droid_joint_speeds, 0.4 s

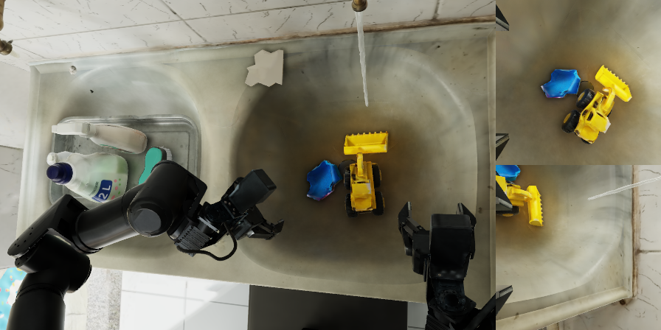R joints -21 -94 76 -145 -81 -8 -52, 303 -285 302, 71 1 -71, 1 -100 0, 74. L joints -38 36 -61 -118 107 71 60, 302 33 253, 23 -29 -93, -77 -64 1, 96. Camera 307 -202 1077, 9 32 -94, 4 -95 -32

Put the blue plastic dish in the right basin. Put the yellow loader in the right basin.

[0.00, 0.00, 0.00, 0.00, 0.00, 0.00, 0.00, 0.29, -0.06, 0.04, -0.06, -0.03, 0.07, -0.05, 0.02, 0.10]
